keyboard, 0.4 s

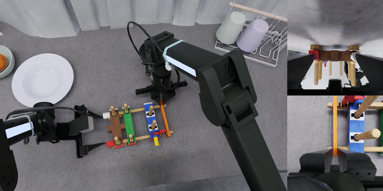R 68 713 263, 6 94 -35, -98 -1 -20, 7. L -141 724 169, 85 51 15, -17 0 98, 88. Camera 756, 1 92 38, 100 -1 0

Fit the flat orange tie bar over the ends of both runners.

R> z15 L> a15 r19 w1 q3 j3 x41
